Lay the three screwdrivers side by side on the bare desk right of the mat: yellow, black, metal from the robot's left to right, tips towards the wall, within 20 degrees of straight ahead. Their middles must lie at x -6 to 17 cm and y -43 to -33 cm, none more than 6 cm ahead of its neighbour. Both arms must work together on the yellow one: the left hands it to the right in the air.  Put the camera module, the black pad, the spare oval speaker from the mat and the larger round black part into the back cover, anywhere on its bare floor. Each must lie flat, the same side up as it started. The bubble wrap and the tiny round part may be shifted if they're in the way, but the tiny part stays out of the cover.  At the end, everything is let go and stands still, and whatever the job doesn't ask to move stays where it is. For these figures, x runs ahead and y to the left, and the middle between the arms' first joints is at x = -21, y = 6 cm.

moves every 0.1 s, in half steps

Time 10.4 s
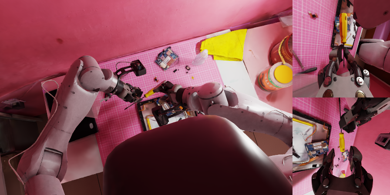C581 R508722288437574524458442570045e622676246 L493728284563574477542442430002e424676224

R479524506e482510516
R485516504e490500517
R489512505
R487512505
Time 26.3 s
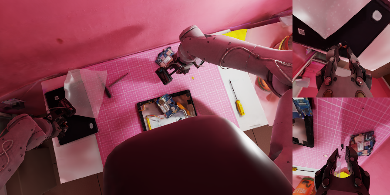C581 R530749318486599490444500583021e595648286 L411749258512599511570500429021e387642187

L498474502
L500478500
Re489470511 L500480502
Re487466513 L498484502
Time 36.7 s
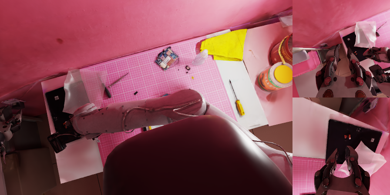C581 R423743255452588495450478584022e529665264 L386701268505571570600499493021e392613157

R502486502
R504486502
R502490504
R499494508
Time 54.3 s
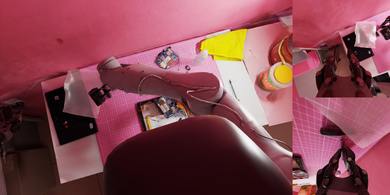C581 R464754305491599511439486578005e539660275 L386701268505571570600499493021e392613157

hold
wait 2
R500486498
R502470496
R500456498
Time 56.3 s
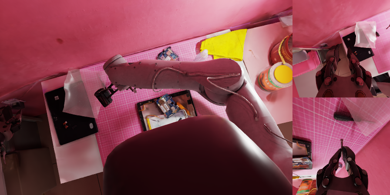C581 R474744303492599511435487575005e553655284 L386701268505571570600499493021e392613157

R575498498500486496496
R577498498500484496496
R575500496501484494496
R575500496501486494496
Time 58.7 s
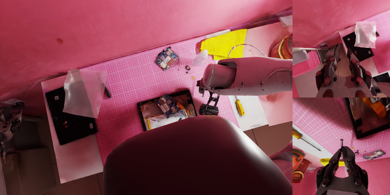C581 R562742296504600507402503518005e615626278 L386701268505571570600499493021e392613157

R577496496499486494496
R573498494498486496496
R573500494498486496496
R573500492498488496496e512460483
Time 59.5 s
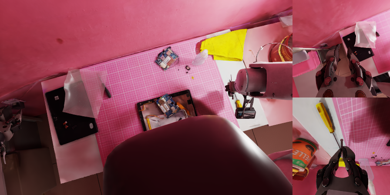C581 R590742294508600506400508496005e622614270 L386701268505571570600499493021e392613157

R575500496497486494496
R575498496499486494496
R571504495499486494496
R567510497498486496496
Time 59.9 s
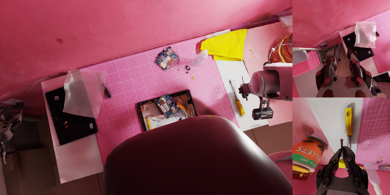C581 R605743293510599505402511484005e623610268 L386701268505571570600499493021e392613157

R557522496496486496496
R549532495497486494496
R533540493497486494496
R519540496496488496496
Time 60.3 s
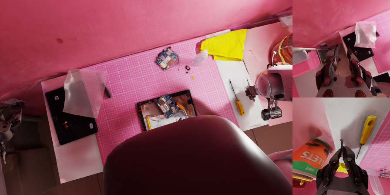C581 R613749293513599505404513474005e622612270 L386701268505571570600499493021e392613157

R506532497496494498496e484522522
R504526496e486518517
R502514498500498498514
R502504498500498500513
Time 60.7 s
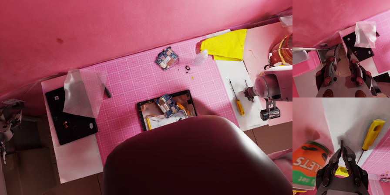C581 R614753293513599504405514472011e621615272 L386701268505571570600499493021e392613157

R500500498500500500510
hold
R500482498
R500464498
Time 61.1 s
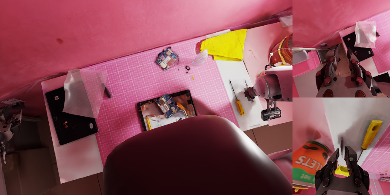C581 R614751292513599504405514472016e621613271 L386701268505571570600499493021e392613157

R500450502
R500444502
R500464504
R500486502
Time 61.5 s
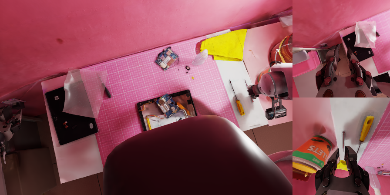C581 R614743293513599505405514472016e621606269 L386701268505571570600499493021e392613157

hold
hold
hold
hold
R479492504500502500519
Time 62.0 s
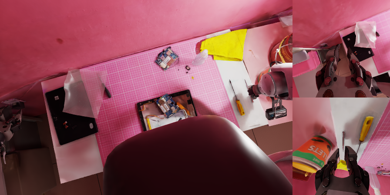C581 R613743293514599504405514473020e621606269 L386701268505571570600499493021e392613157

R457484508502506500519
R436488515506508503512
R428496515508510503500
R424502512508512503500
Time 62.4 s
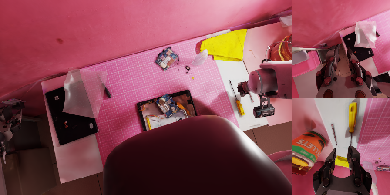C581 R602740296514599508403515481035e620607270 L386701268505571570600499493021e392613157

R425506508506512503500
R427506510506512503500e481526526
R425506510506512503500e477524528
R426504512506510503500
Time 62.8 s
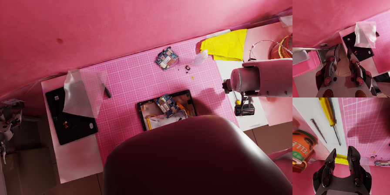C581 R587741298514598511401515492035e616612275 L386701268505571570600499493021e392613157

R426506512506510503500
R430506517506510503500
R430506519508510503500e454516533
R433504525508512503500e446510537
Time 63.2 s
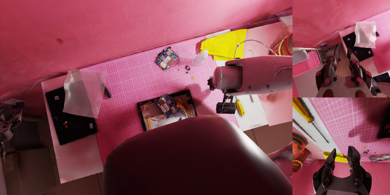C581 R572742301513598514401513502035e610617280 L386701268505571570600499493021e392613157

R435504529506510501500
R438502534508510501500
R440504534508512503500
R448504535508512503500e441500524
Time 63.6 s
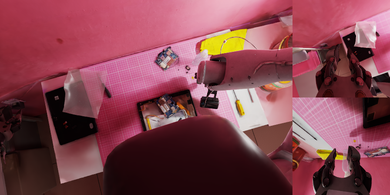C581 R560742308513598518401511512035e602620285 L386701268505571570600499493021e392613157

R452502537508512503500e435490523
R461498542508510499500
R463500542508510501500
R466506533508512503500
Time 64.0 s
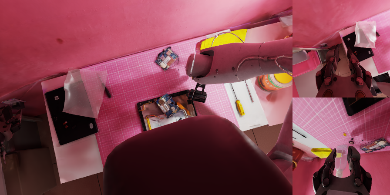C581 R553742315513597521402509520035e593620289 L386701268505571570600499493021e392613157

R469510529508512503500e457504512
R473514525508512503500e455502511
R481512526508510501500
R489510513504506500500
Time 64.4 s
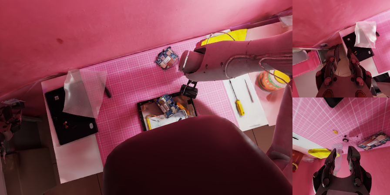C581 R547744320514596525405506530035e585622291 L386701268505571570600499493021e392613157

R489514507504506502500
R491516507506508503500
R493516505504508502500e479506504
R494514503504508502500e479502504
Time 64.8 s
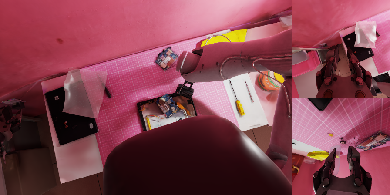C581 R545747321513595527406503535035e583624291 L386701268505571570600499493021e392613157

R499510506506508501500
R500512504506508503500
R500514500502506502500
R500512500502504500500
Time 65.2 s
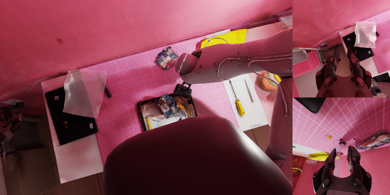C581 R545749322514595530408501540035e582625291 L386701268505571570600499493021e392613157

R500506502
R498504500
hold
hold
R498506502500498502500
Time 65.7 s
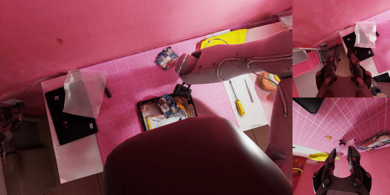C581 R545750322513594530408500540035e582626291 L386701268505571570600499493021e392613157

R498512502500494502500
R500512500500492500500
R504512498
R502514498
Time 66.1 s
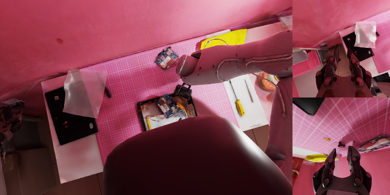C581 R545752322512594531407500536035e581627292 L386701268505571570600499493021e392613157

R502510500
R502508500
R502508500
R502510498
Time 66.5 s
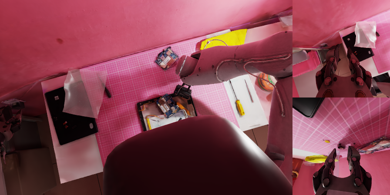C581 R545753322512594531407500536035e581628292 L386701268505571570600499493021e392613157

R502508500
R502506500
R502506500
R502506500
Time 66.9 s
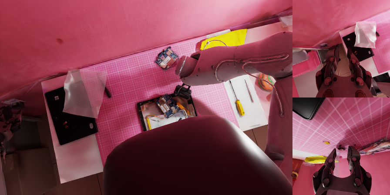C581 R545754322512594531407500536035e581629292 L386701268505571570600499493021e392613157

R502506500
R500500500
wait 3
R500502500
R500504500
R500504500500500500472
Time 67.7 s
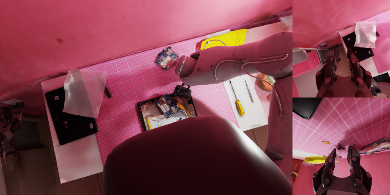C581 R545754322512594531407500536031e580629292 L386701268505571570600499493021e392613157

R500502500500500500472
R500502498500500500483
R500498502500500500486
R502498502500500500486
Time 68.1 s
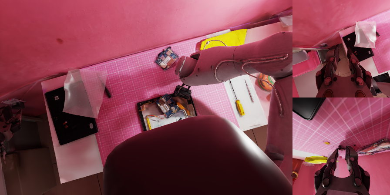C581 R545754322512594531407500536022e580629292 L386701268505571570600499493021e392613157

R502498500500500500486
R502486502
R502474502
R502462502
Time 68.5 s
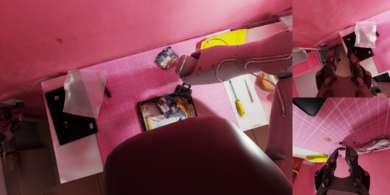C581 R545752322512595530407500536022e581627292 L386701268505571570600499493021e392613157

R500456502
R500472504
R500488504
hold
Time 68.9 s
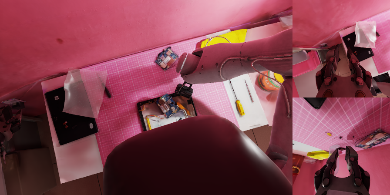C581 R545747322512595530407500536022e583623291 L386701268505571570600499493021e392613157

hold
hold
R481490490500498502490
R462484478500496502490
R443486470498488502490
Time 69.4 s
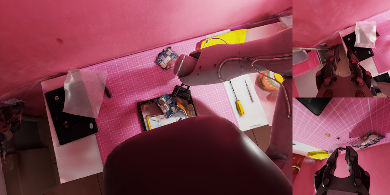C581 R541745319511595530406500534022e581622291 L386701268505571570600499493021e392613157

R437492465496482502490
R436496463496482504490
R436498461496482504490
R438500459496480502490
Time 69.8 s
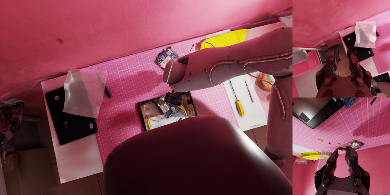C581 R530743313506595529403499524022e576622292 L386701268505571570600499493021e392613157

R438500459496480502490
R436500459496480504490
R436500459496480504490
R438500457496480504490
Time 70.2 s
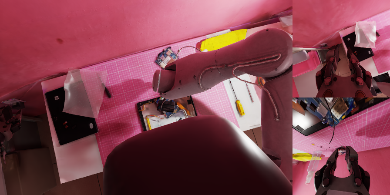C581 R516743305500596527400497509022e568623291 L386701268505571570600499493021e392613157

R438500457496480504490
R440500459498482502490
R438500459498482502490
R438500461498480504490
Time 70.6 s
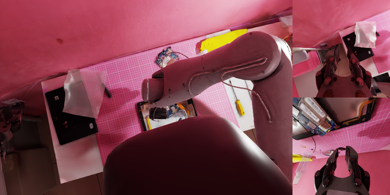C581 R506743298496597525400496497022e561623291 L386701268505571570600499493021e392613157

R438500461498480504490
R438500461498482504490
R436500459500482504490
R438500459500482504490e447498484
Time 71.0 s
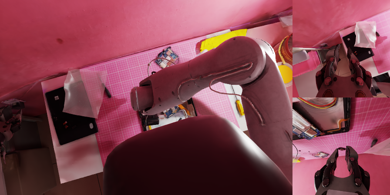C581 R492742289489597523402493483022e552624289 L386701268505571570600499493021e392613157

R438500459498480504490e448496482
R441498466500480502490
R439498465502482504490
R438498459502482504490
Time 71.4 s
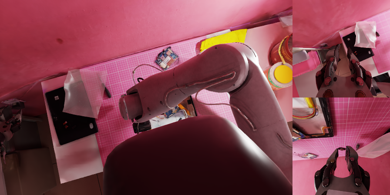C581 R480742282484596521405491470022e543624285 L386701268505571570600499493021e392613157

R438500457500482504490
R438500459500480504490
R438500459500480504490
R438500457500482504490
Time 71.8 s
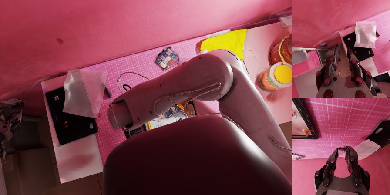C581 R469742275479596519410489457022e536626281 L386701268505571570600499493021e392613157

R438500457501482506490
R438500457501482506490e474526483
R438500455500482504490e476530483
R439500453500484504490
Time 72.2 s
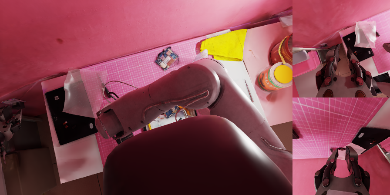C581 R456741267473595517417486446022e529630277 L386701268505571570600499493021e392613157

R440500455501482506490
R440500455501482506490
R440500459502482504490e474530475
R440502459504482504490e476536475
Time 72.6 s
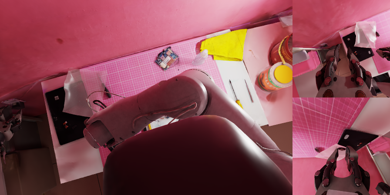C581 R444741260468594515426485435022e524634272 L386701268505571570600499493021e392613157

R440502455501484506490
R444508456502482504490
R448516460500484504490
R457530467497486506490
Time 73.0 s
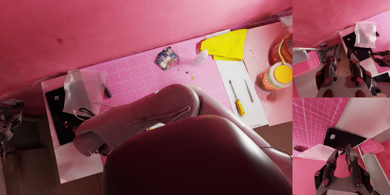C581 R434742254463592514435485425022e521644268 L386701268505571570600499493021e392613157

R465538472499486506490
R476540481500488504490
R484540484498488504490
R491532493500494502490
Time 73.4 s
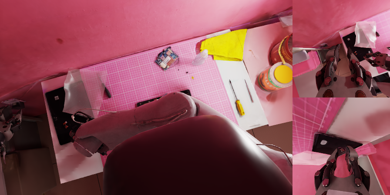C581 R428750252458590511445484418022e522657263 L386701268505571570600499493021e392613157

R496524496
R499512494498500500514
R498504496498500500512
R498500498498500500509
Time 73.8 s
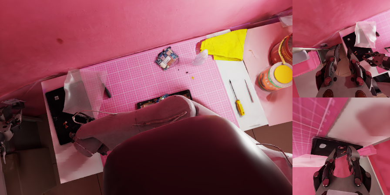C581 R428752251458590510445484418032e523660261 L386701268505571570600499493021e392613157

hold
R504482496
R510464497
R510450499
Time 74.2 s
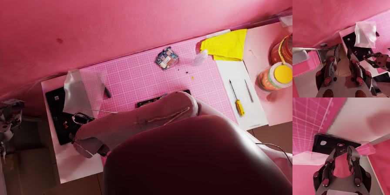C581 R429749250459591510445483418033e524659263 L386701268505571570600499493021e392613157

R512444501
R506464501
R500486502
hold
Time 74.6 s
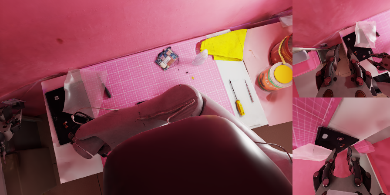C581 R430742250458590510445483418033e526655268 L386701268505571570600499493021e392613157

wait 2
R514492520500504500495
R526486539498506500495
R534494556498508498500
R538502562498510498500
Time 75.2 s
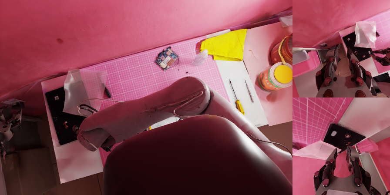C581 R435740256459591510442483421029e530654272 L386701268505571570600499493021e392613157

R542506561496512498500
R542506563496512498500
R540506563496510498500
R540506561496510498500
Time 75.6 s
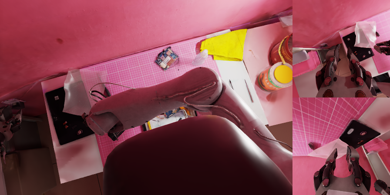C581 R444742270462592511435482426029e538653278 L386701268505571570600499493021e392613157

R540504559498512498500
R538504556498512498500
R535502554496510498500
R535502552496510498500
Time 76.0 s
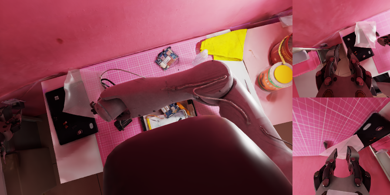C581 R450743279464593512430482431029e544652282 L386701268505571570600499493021e392613157

R531502548498512498500
R530502543498512498500
R526504537498512498500e513486511
R524506537498512498500e511484509
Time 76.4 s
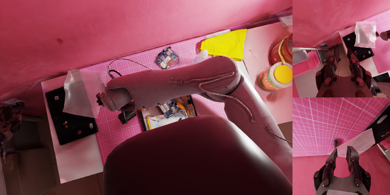C581 R456743287467593513424481438029e548650284 L386701268505571570600499493021e392613157

R522512535498510498500
R519514532498510498500
R512512519498506498500
R507516509498506498500
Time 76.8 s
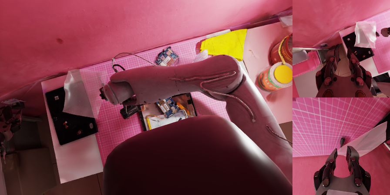C581 R460745293469594514420482444029e549650285 L386701268505571570600499493021e392613157

R508520505498508498500
R506518503498506498500
R502514500498506500500e488498497
R500514500498508500500e486496497
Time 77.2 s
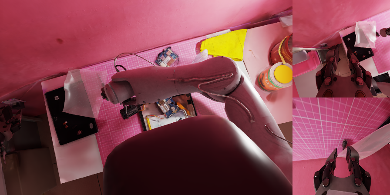C581 R460748294470594514416481449029e548651284 L386701268505571570600499493021e392613157

R500514504500506498500
R498512504500506498500
R500514498
R498510496
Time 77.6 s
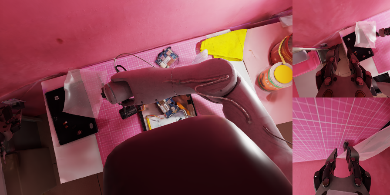C581 R460750294472595515415482451029e547652283 L386701268505571570600499493021e392613157

R498504498
hold
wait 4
R491504491500502500500
R482504482
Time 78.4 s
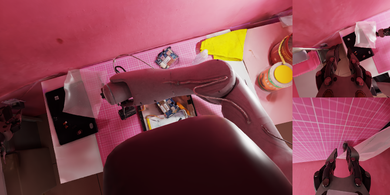C581 R460750294472595515414482452029e546652283 L386701268505571570600499493021e392613157

R484508482
R491514491
R498514498
R500512498e488494497
